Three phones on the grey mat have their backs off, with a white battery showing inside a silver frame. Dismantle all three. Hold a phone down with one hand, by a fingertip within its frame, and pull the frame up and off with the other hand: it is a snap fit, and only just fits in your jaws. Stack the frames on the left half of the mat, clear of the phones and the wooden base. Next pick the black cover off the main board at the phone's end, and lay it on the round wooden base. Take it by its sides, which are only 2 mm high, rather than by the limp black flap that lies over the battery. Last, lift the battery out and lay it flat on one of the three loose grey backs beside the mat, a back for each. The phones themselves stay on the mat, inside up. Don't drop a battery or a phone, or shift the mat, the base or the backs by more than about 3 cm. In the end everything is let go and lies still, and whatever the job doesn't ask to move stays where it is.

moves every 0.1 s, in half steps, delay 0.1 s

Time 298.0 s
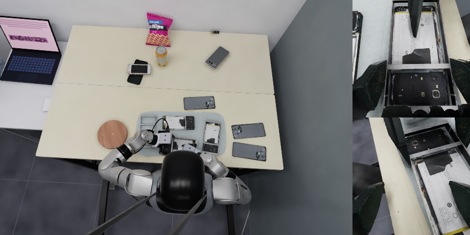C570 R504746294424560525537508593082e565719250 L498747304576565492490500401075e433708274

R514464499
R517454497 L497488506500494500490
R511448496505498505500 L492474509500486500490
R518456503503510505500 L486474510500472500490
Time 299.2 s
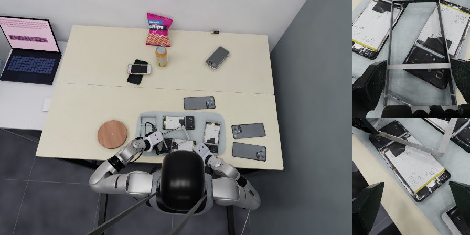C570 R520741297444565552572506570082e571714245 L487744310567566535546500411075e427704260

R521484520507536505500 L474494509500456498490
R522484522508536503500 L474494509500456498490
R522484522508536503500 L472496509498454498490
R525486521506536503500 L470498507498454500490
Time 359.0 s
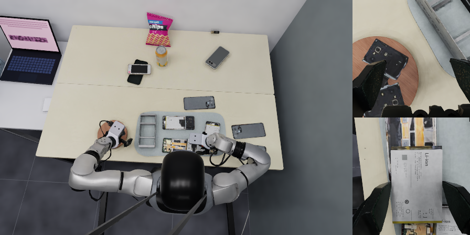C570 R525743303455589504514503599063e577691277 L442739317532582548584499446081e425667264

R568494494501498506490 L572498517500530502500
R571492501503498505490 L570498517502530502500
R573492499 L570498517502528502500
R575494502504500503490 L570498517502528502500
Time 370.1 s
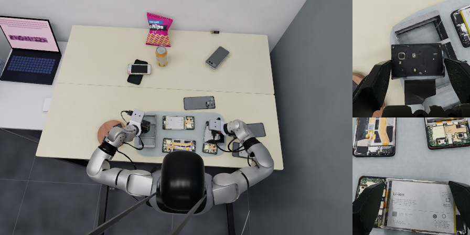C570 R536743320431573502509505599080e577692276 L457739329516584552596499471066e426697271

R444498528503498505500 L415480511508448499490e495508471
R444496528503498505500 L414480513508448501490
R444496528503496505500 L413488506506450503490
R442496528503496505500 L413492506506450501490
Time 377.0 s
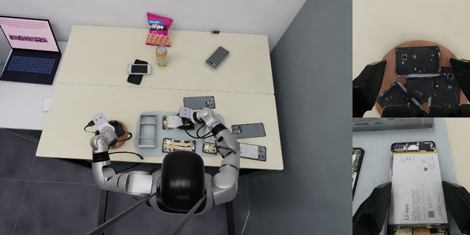C570 R504744338423563507512503599063e553702292 L414743328468582547584502554080e430708264

R542486550501546506490 L504492501
R543488553501548506490 L504492501e509512504
R545486553501548504490 L502492500e509514504
R547486553501548504490 L500490500
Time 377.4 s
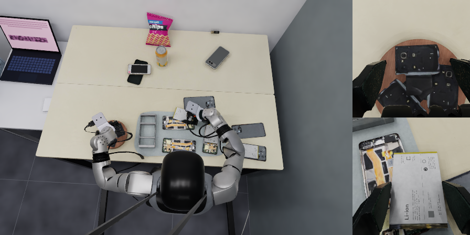C570 R513744345428563528539503592063e557702291 L416742328470583547584500554080e430709264

R549488554501548504490 L496490499
R551488554501548504490 L502492500
R557490555502550502490 L504494501
R555492553502550502490 L506494501
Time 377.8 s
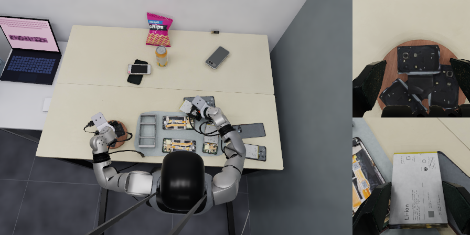C570 R520743353437563545560502580063e558702290 L415741328467582547584502554080e431710265

R550492550501546504490 L506494501e509510506
R534492537501532504490 L506496501e509512506
R527494531502526502490 L504494501
R521496528502522502490 L496492499
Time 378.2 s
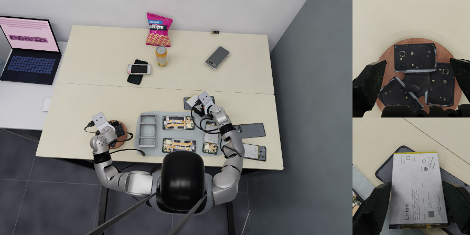C570 R528744359450564559577502564063e557702291 L416741327469583547584501554080e432711265

R520500526502520502490 L500494502
R515498519502514502490 L502496502
R508498514504508503490 L504494501
R500500510 L504494501
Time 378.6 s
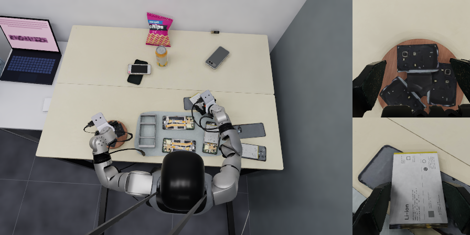C570 R532745362456564563583503555063e555702292 L415740327468582547584502554080e432711265

R496502509 L506494503
R499506508 L504496501
R499506506 L504496501
R499506506 L504494501
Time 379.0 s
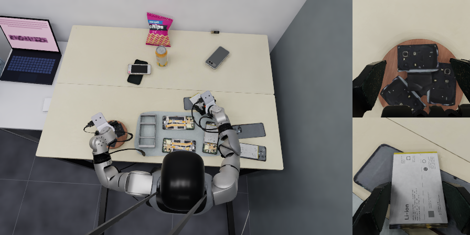C570 R532747362456563564584504554063e553702292 L415740327468582547584502554080e432711265

R499502504 L504496501
L502496502
L502496502
hold
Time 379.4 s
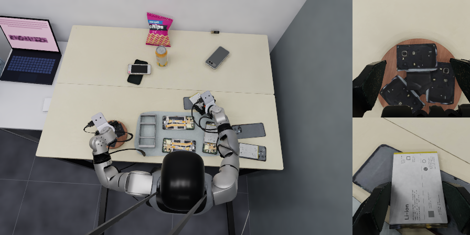C570 R531748363455562565584504554063e552702292 L416739327468582547584501554080e432711265

hold
hold
hold
R498502500500500498519
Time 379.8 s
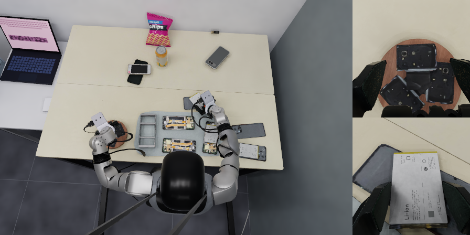C570 R531748363456562565584503555063e552702292 L416739327469582547584501554080e432711265

R500502500500500500519
R500498502500500500513
hold
R498496502
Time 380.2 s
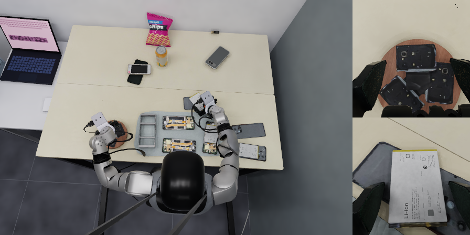C570 R532748363456563565584503554080e552702292 L416739327469582547584501554080e432711266

hold
hold
R498482500
R500468498
R508470469498516500500
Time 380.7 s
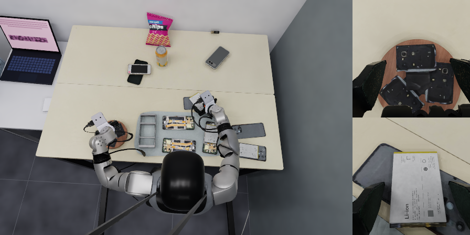C570 R532745363457563564583501555080e555703291 L416739327469582547584501554080e432711266

R515482440493530503500
R502486445495524505500
R503480450497524504500
R515486442498532502500
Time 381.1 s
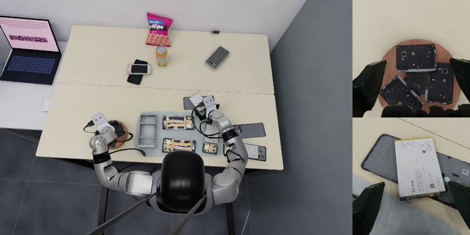C570 R534744354468565568591501542080e562706284 L416739327469582547584501554080e432711266

R515490452497526504500
R513484452497526504500
R525488444498534502500
R517494450496526501500
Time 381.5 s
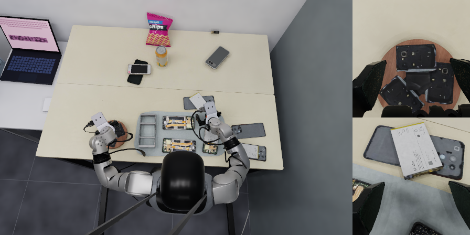C570 R537744343481568571597502524080e564711277 L416739327469582547584501554080e432711266

R515488450498526502500
R523492439496532501500
R514498448495524503500
R517492452498524502500
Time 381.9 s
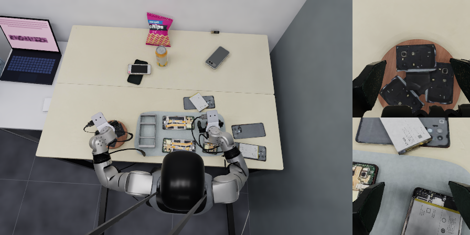C570 R540743334492569572600502509080e563716270 L416739327469582547584501554080e432711266

R519496453496526499500
R516500444494526501500
R512498466498516502500
R510500469498512502500e486516475
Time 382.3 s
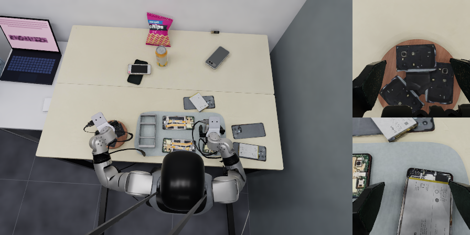C570 R542742328502570571600501496080e562719265 L416739327469582547584501554080e432711266

R510504469496514501500e484516475
R512506468496514499500
R511506472496512499500
R507506475496510501500
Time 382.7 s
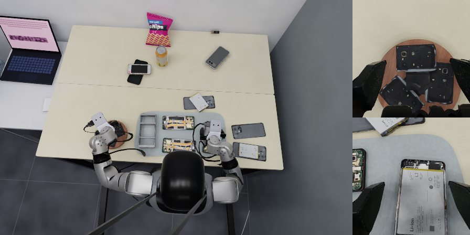C570 R544742323508571570599500488080e559721261 L416739327469582547584501554080e432711266

R504504476497508504500
R504506476496508501500
R504506476496508501500
R504506480496506501500
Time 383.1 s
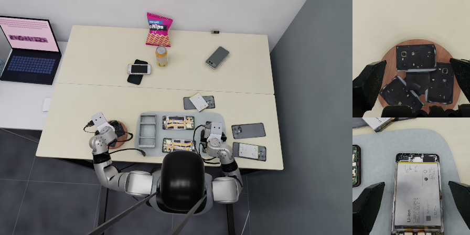C570 R545742321511571570599500484080e559722259 L416739327469582547584501554080e432711266

R503506484
R500506490
R500508490
R500508490
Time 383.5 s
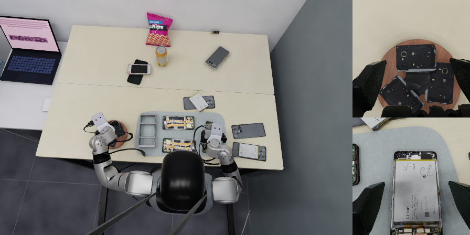C570 R545742319512571569598500482080e559722258 L416739327469582547584501554080e432711266

R499504494
hold
hold
hold
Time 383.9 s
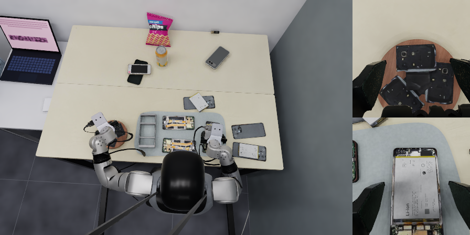C570 R545742319512572568598501482080e558723258 L416739327469582547584501554080e432711266

R500510498500500500494
R498514500500500500494
R500516502
R500518502
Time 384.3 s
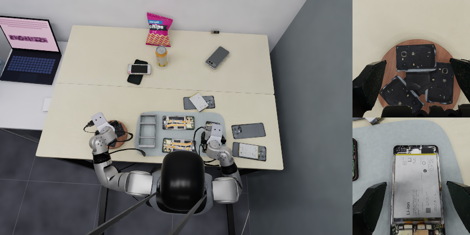C570 R544744319511572568598502482075e558723257 L416739327469582547584501554080e432711266

R500520500
R500520500
R502514500
R502510500
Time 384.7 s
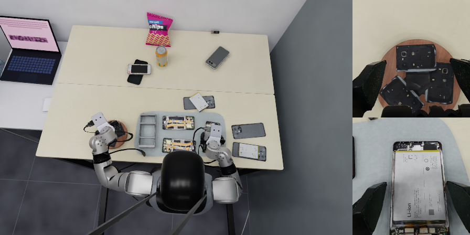C570 R544747319511572568598502482075e558723256 L416739327469582547584501554080e432711266

R502506500
R502504500
hold
hold
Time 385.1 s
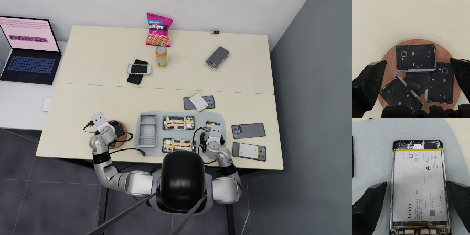C570 R544747319511572568598502482075e558723256 L416739327469582547584501554080e432711266

hold
hold
hold
hold
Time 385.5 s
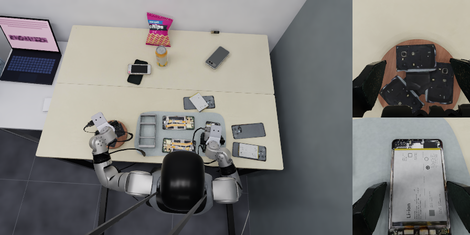C570 R544747319512572568598501482075e558723256 L416739327469582547584501554080e432711266

R500500500500500500475
R500500500500500500475
R500500500500500500486
R500500500500500500488
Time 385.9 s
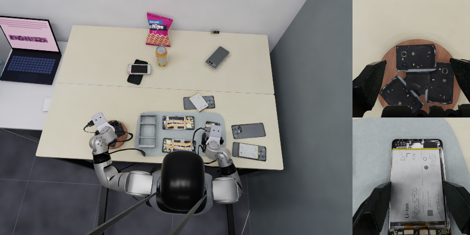C570 R544747319512572568598501482063e558723256 L416739327469582547584501554080e432711266

R500500500500500500488
R500500500500500500488
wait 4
R502484500
R502468500
R520464504502518502490
R538472505502532502490
R552486506502542502490
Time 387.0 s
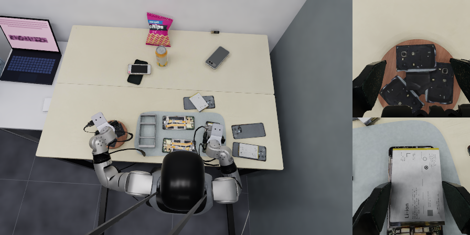C570 R548743319518572567596500474063e557723258 L416739327469582547584501554080e432711266

R558492507502546502490
R558496507502546502490
R560496507500546502490
R562496507500548500490
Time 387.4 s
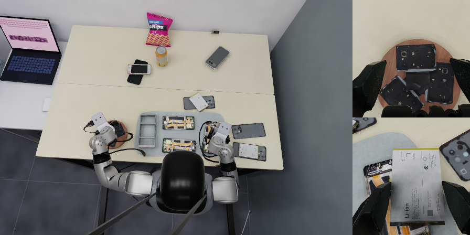C570 R555742320532572561588501453063e555724259 L416739327469582547584501554080e432711266

R560498505500548500490e476504522
R560498505500548500490e473504524
R562498503500546500490
R565498502500546498490
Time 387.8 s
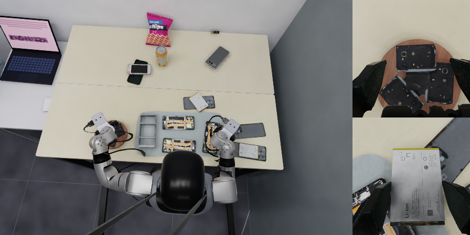C570 R566742322549572549570501428063e552724264 L416739327469582547584501554080e432711266

R561500501500546500490
R558498505500546500490
R558498505500546500490e478490541
R558500503500548500490e476488542
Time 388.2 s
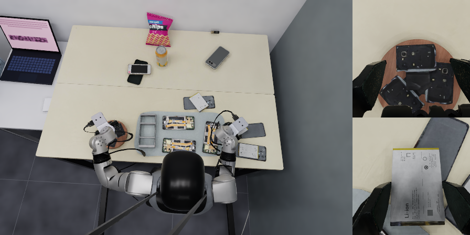C570 R575741323559572536551501414063e551723269 L416739327469582547584501554080e432711266

R559500501500546500490
R563498499498546498490
R553500502500542498490
R538498503500530498490e492482533
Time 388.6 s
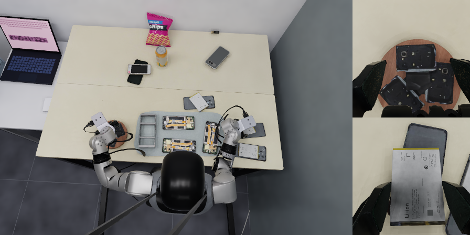C570 R584742323567572518525500403063e549720276 L416739327469582547584501554080e432711266

R528506503500522498490e487484528
R524508502500518498490
R524508502498516498490
R513508505500510498490
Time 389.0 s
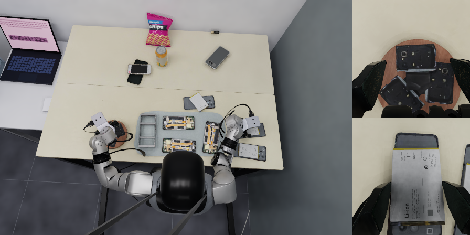C570 R589744323568573507511499401063e548717280 L416739327469582547584501554080e432711266

R507508505
R503506507
R501506506e485498505
R499508506e483500505
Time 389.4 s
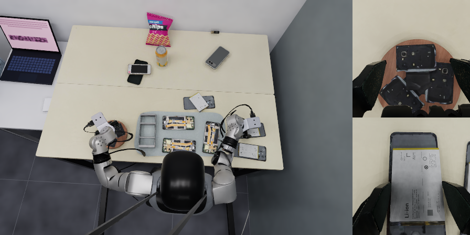C570 R591746323568573504507499400063e548717281 L416739327469582547584501554080e432711266

R501504506
R505496507
R501494508
R499494508
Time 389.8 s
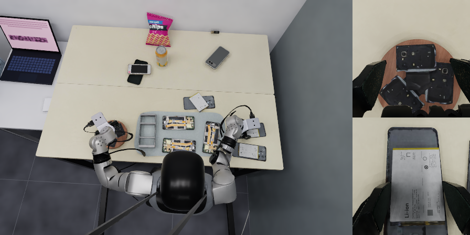C570 R591748323569573504506499400063e546717282 L416739327469582547584501554080e432711266

R499494508
R499494508
R499494508
R499494508
R499494506
R500496502
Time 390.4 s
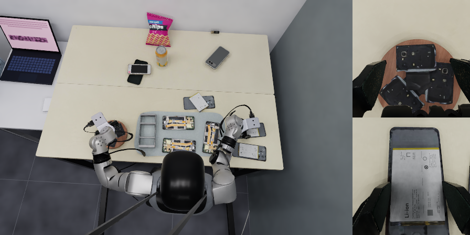C570 R591748323569572505507500400063e546717282 L416739327469582547584501554080e432711266

hold
hold
hold
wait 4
R500502500500500500519
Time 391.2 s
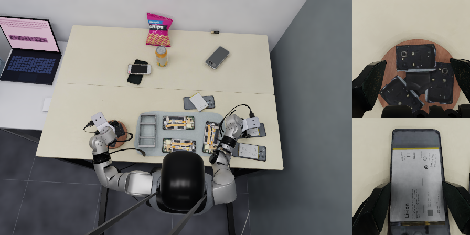C570 R591747324569572505507500400063e546717282 L416739327469582547584501554080e432711266

R500502500500500500519
R500502500500500500513
hold
hold
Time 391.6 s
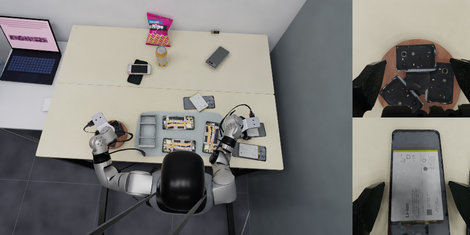C570 R591747324569572505507500400080e546717282 L416739327469582547584501554080e432711266

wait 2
R498484500
R498468500
R478438498
R457418500
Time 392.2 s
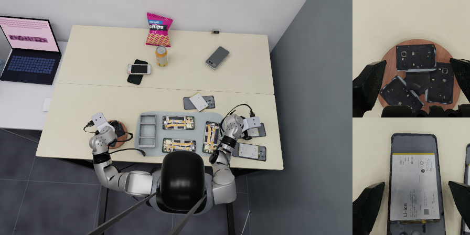C570 R591744323570571504507499400080e546716282 L416739327469582547584501554080e432711266

R465438500
R486470499e477492512
R498492500e486496508
R502496498
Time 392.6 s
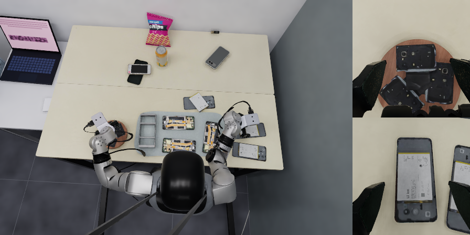C570 R585736323569572505508500400080e542715284 L416739327469582547584501554080e432711266

R504496499
R502496500
hold
hold
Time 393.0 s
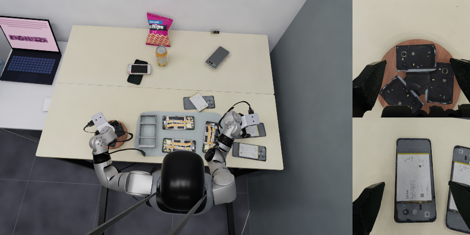C570 R586735323570572505507500400080e541715284 L416739327469582547584501554080e432711266

hold
hold
hold
hold
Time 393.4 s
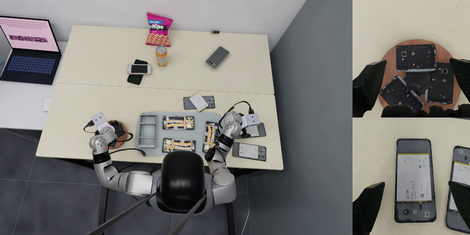C570 R586735323570572505507500400080e541715284 L416739327469582547584501554080e432711266

hold
hold
hold
hold
